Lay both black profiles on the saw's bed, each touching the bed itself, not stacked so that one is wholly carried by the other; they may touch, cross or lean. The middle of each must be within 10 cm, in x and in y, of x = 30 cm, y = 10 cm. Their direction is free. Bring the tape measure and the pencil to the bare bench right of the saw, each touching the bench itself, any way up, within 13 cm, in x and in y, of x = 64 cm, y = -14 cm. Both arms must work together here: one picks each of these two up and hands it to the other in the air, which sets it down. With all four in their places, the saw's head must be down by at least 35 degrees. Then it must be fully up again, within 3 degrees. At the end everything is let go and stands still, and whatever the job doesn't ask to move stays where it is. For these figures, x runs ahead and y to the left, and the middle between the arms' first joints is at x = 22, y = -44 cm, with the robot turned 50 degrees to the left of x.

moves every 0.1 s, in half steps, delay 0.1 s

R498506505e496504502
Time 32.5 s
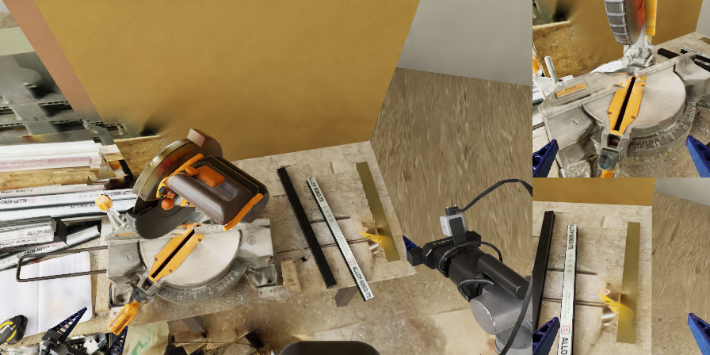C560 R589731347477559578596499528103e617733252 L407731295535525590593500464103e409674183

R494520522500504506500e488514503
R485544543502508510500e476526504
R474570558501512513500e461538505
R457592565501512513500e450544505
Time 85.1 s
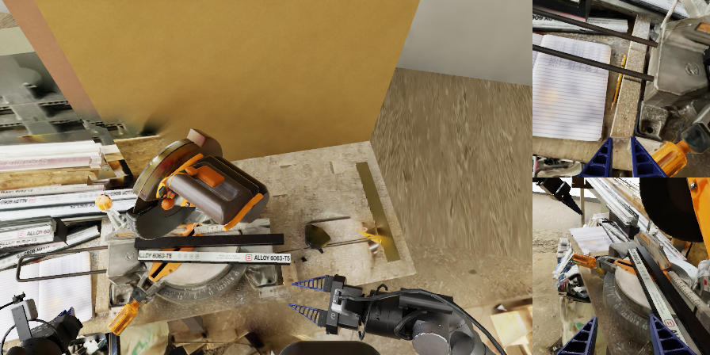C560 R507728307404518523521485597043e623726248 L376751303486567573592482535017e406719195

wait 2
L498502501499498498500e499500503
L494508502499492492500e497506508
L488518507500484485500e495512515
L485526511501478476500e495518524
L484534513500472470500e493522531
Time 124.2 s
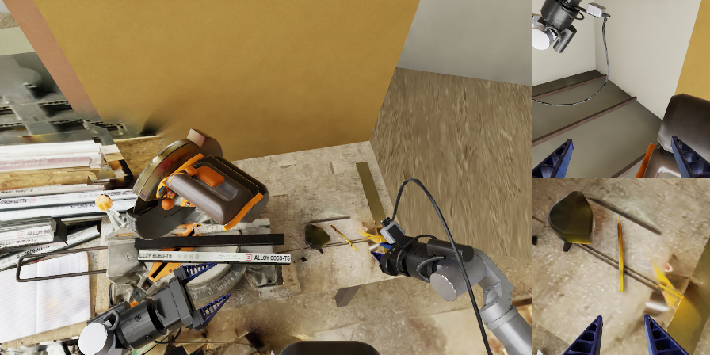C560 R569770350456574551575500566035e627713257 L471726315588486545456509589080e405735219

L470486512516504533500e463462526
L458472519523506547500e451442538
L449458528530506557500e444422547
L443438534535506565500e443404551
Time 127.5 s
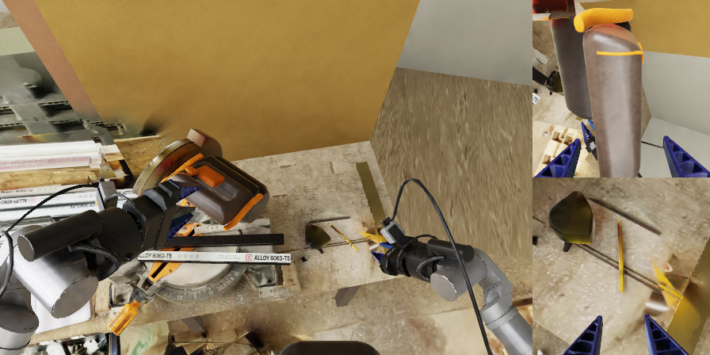C560 R569770350456574551575500566035e627713257 L462671337549557566534418546067e394660242

L515520515
L514520518
L513518516
L506512508500500500464
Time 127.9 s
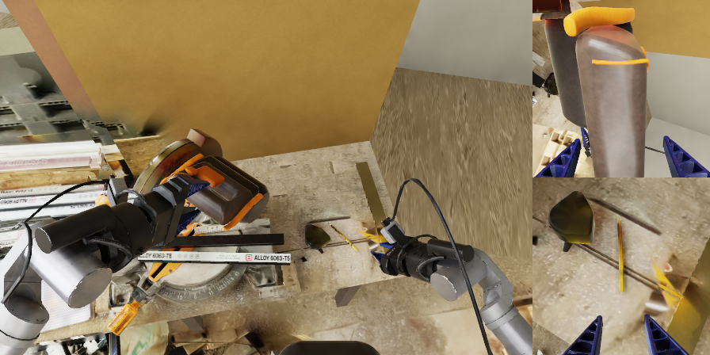C560 R569770350456574551575500566035e627713257 L465674340549557566534418546067e396658243

L503506501500500500464
L500502500500500500477
L501500502502500499490
L501500502502500499490
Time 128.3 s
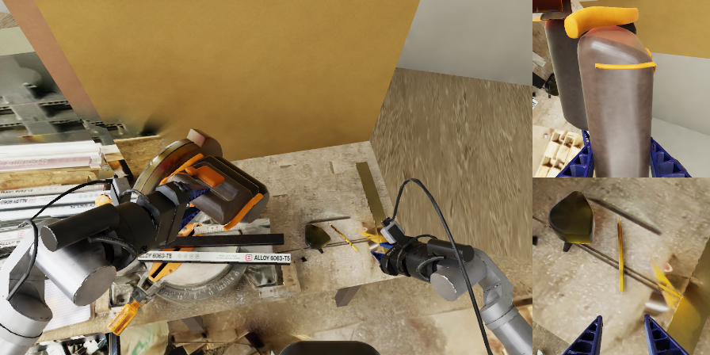C560 R569770350456574551575500566035e627713257 L465675341549557566534418546042e396657244

L500500500500500500490
L494502492503500497490
L489506483507500495490
L484510476507500495490
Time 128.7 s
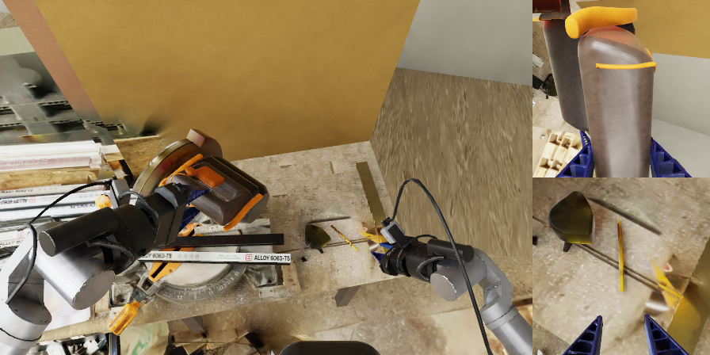C560 R569770350456574551575500566035e627713257 L465675340550555567532416544042e394660243

L483510475507500495490
L483510475507500495490
L483512475505500496490
L483512475505500496490
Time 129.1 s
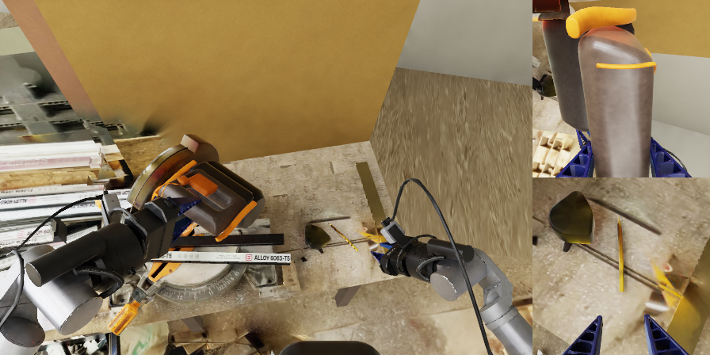C560 R569770350456574551575500566035e627713257 L461677336552549570529413539042e389673240

L484512476505500496490
L484512476507500495490
L484514476507500495490
L484514476507500495490
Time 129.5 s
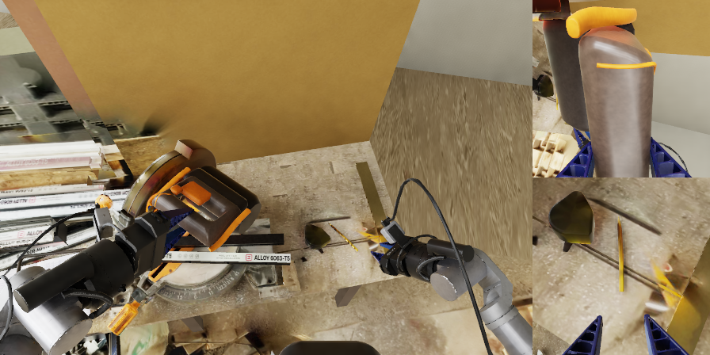C560 R569770350456574551575500566035e627713257 L458679331553543573526410535042e387685238

L484514476505500496490
L484516476505500496490
L484516476507500495490
L484516476507500495490
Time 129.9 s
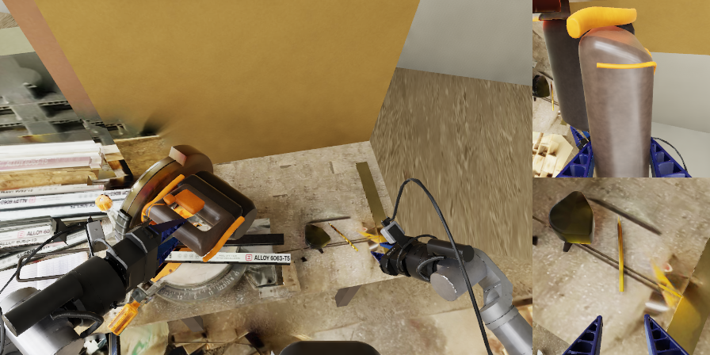C560 R569770350456574551575500566035e627713257 L455681327555537575522407530042e387696234

L484516476507500495490
L489512483
L489514483504500498490
L485516480505500496490
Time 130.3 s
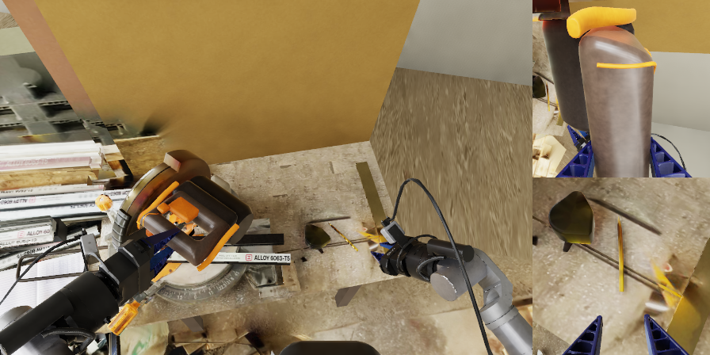C560 R569770350456574551575500566035e627713257 L452683323556532576519405526042e389707230

L484520476507500495490
L485520478507500495490
L485520478505500496490
L485520478505500496490
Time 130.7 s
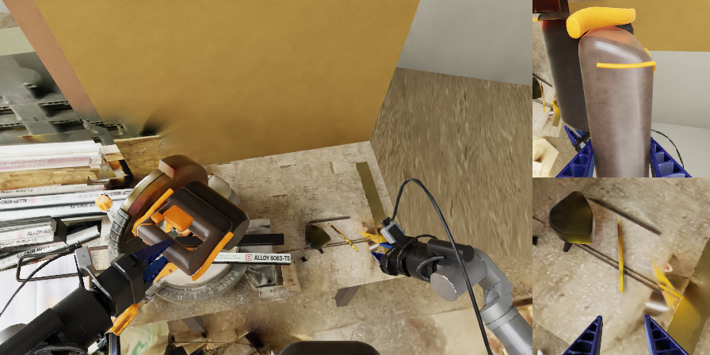C560 R569770350456574551575500566035e627713257 L449686319557525578515403520042e393717226

L485522478505500496490
L485520478505500496490
L489516483
L489518483503500497490
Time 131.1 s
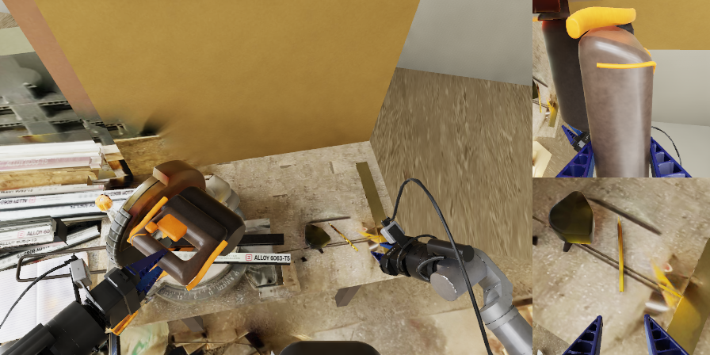C560 R569770350456574551575500566035e627713257 L447689316558520579512402516042e398726222

L488522481507500495490
L487522479507500495490
L488524481505500496490
L487524479505500496490
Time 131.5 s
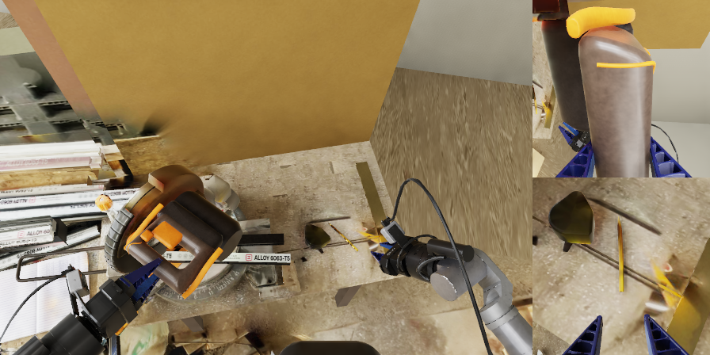C560 R569770350456574551575500566035e627713257 L444692312559513580508401511042e404733218

L487526479505500496490
L487526479505500496490
L487526479505500496490
L489520485
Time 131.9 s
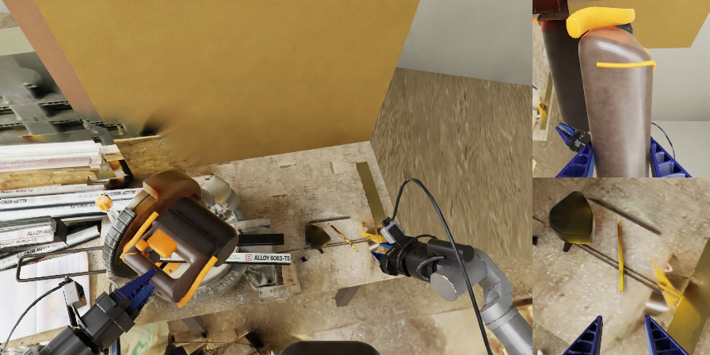C560 R569770350456574551575500566035e627713257 L441695309559507581504400505042e411740215

L492520486501500497490
L492522486503500497490
L492522486503500497490
L493520488503502497490
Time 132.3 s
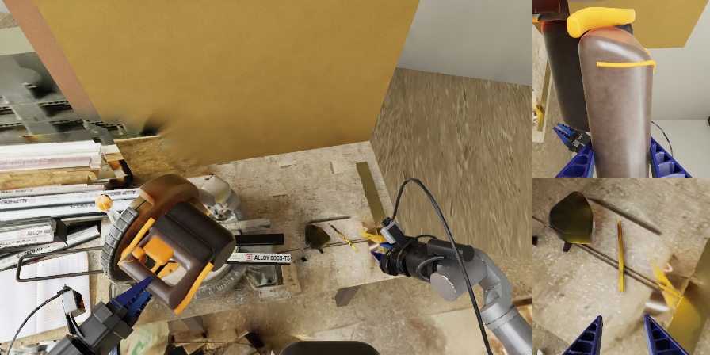C560 R569770350456574551575500566035e627713257 L440698306559502581502400502042e417744213

L493520488
L494518490501500497490
L495518489
L496518491501500497490
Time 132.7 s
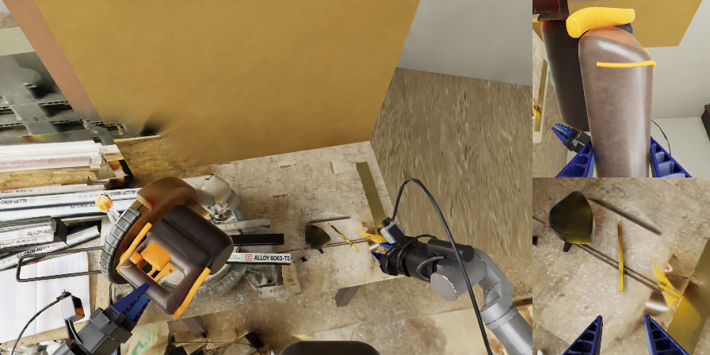C560 R569770350456574551575500566035e627713257 L438700304559499581500400499042e421747212

L496516491
L497516493500502500490
L497516493500502500490
L497514493
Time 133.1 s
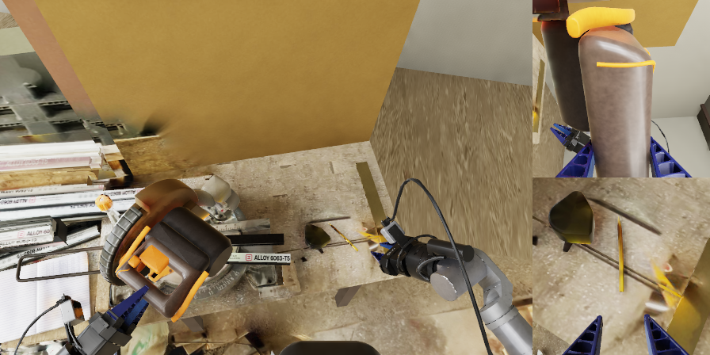C560 R569770350456574551575500566035e627713257 L437702303559496581498400497042e424748212

L497514493499500498490
L497514493
L498514494
L498514494500502500490
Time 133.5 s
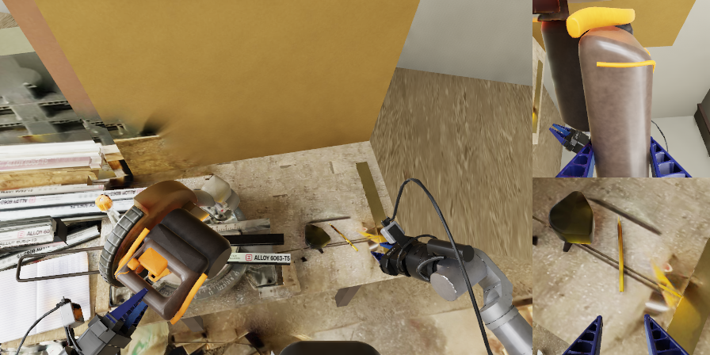C560 R569770350456574551575500566035e627713257 L437703302559495581497400495042e426749211

L497514493
L497514493499500498490e506496482
L498512494e505496481
L498512494499500498490
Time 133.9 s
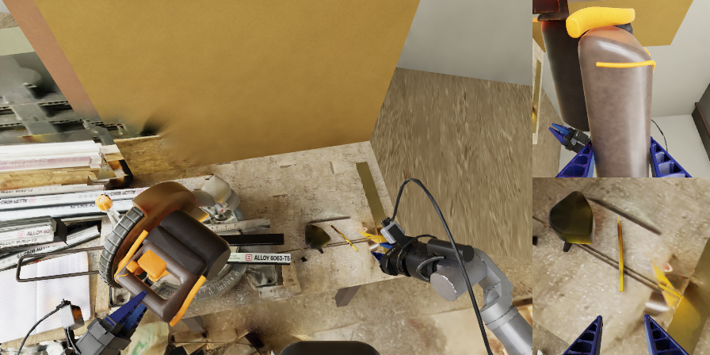C560 R569770350456574551575500566035e627713257 L436704302559493581496400494042e427749210

L497512493
L498512494
L498510496
L500508496
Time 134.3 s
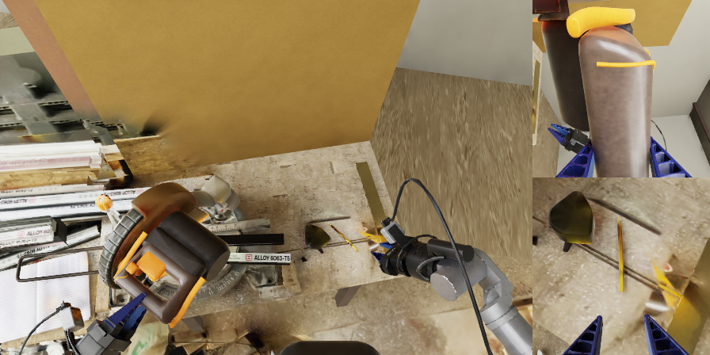C560 R569770350456574551575500566035e627713257 L436705301559492581496400493042e428749209

L500508496
L500508496
L501508497
L501508497
L500508496
L500508496
L501508497
L501508497
L501508497
L501508497
L500508496
L503498503497502503490
L510490509493502505490
L512484514492500506490
L512484514490500506490
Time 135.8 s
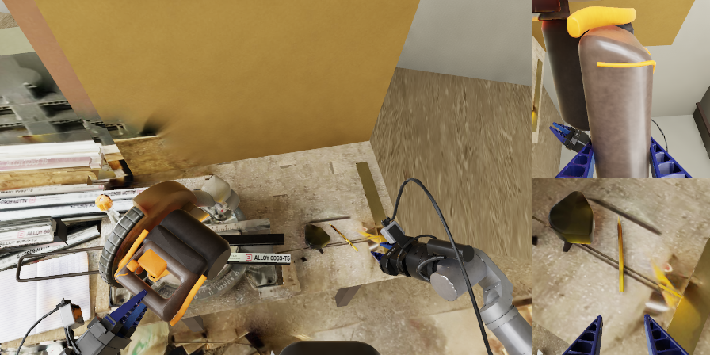C560 R569770350456574551575500566035e627713257 L437703302559495581497400496042e425748210

L512484514490500508490
L512486514492500507490
L512486514492500507490
L512486513492500507490
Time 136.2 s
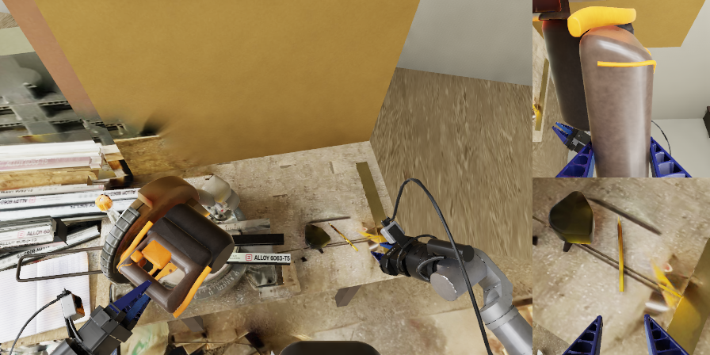C560 R569770350456574551575500566035e627713257 L439699305559502581501400501042e418743211

L512488514492502507490
L512488514492502506490
L513488516492500506490
L513488516492500507490
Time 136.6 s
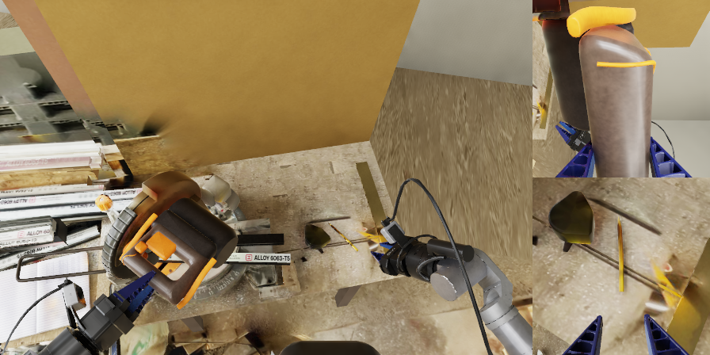C560 R569770350456574551575500566035e627713257 L442695309559508580505400506042e410738213

L513488516490500508490
L513488516490500508490
L513488516492500506490
L512490514492500506490
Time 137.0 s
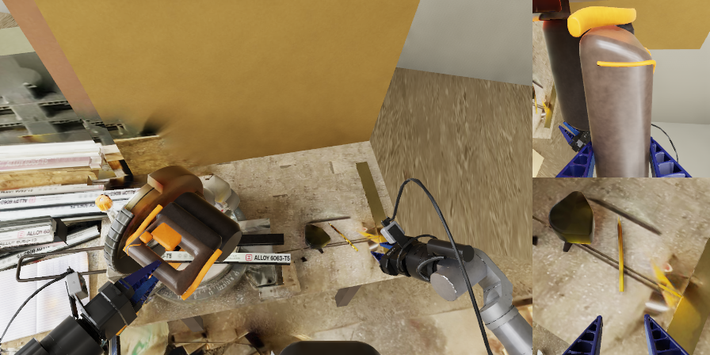C560 R569770350456574551575500566035e627713257 L444691312558515580509401512042e402731216

L513490516492502506490
L514490518492502506490
L514490518492500506490
L514490518492500507490
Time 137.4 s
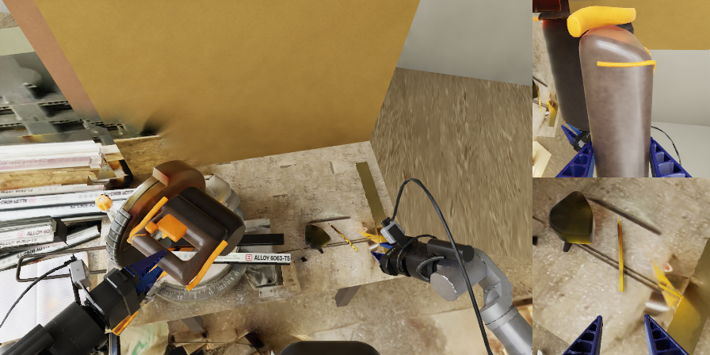C560 R569770350456574551575500566035e627713257 L447688316558521579512402517042e396722220

L514490518490500508490
L514490518490500506490
L514492518492500506490
L513492516492502506490
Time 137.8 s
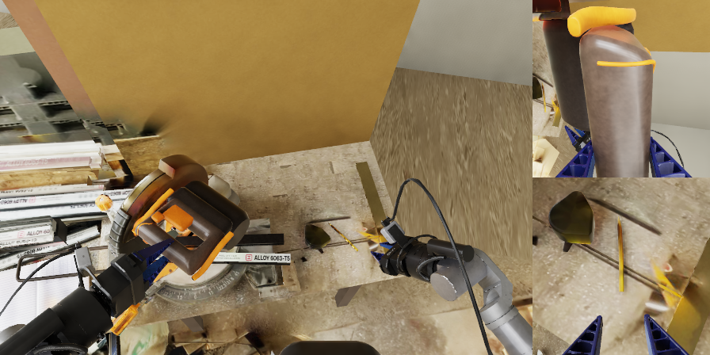C560 R569770350456574551575500566035e627713257 L450685320557527578516404522042e391712225

L513492516492502506490
L514494518492500506490
L514494518492500506490
L515494520490500506490
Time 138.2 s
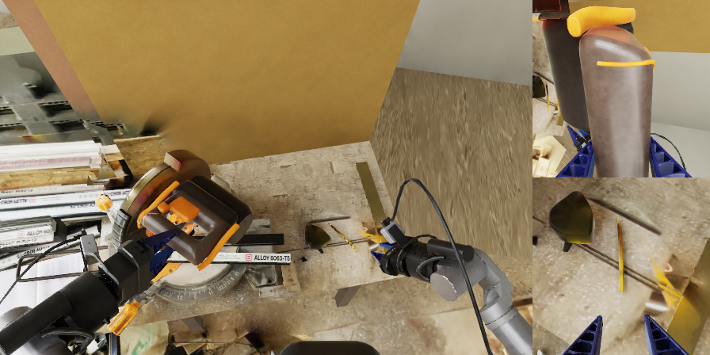C560 R569770350456574551575500566035e627713257 L453682324556533576520406527042e388702229

L515494520490500506490
L514494518490500506490
L514494518492500506490
L514494518492500506490
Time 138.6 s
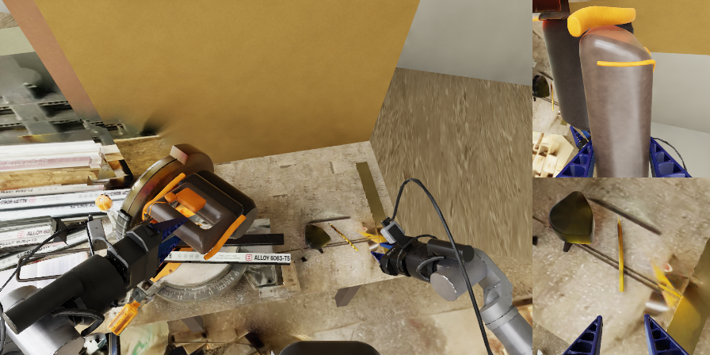C560 R569770350456574551575500566035e627713257 L456680328554539574523408532042e387691234

L515496520492500506490
L515496520490500506490
L515496520490500506490
L512496519490500506490
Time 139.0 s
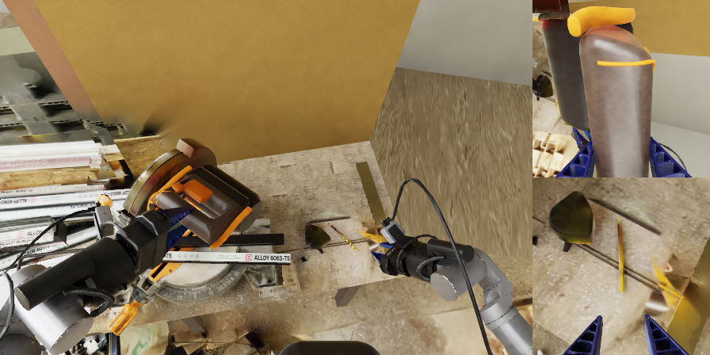C560 R569770350456574551575500566035e627713257 L459677333553545572527411536042e388680238

L507500512493500505490
L510500513493500505490
L514498518492500506490
L515498520492500506490
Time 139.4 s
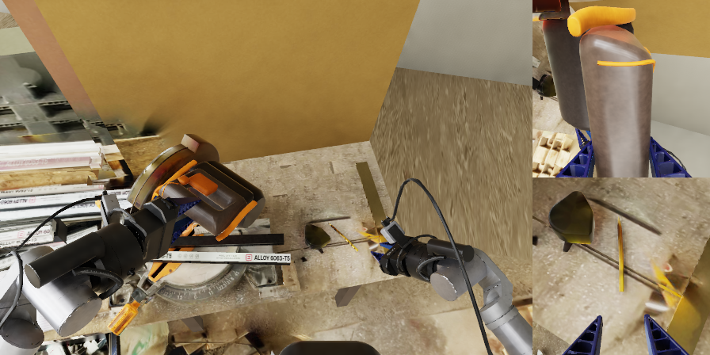C560 R569770350456574551575500566035e627713257 L462676336551550570530413540042e390670240

L508500514493500505490
L506500510493500505490
L507500512493500505490
L505502507494500502523
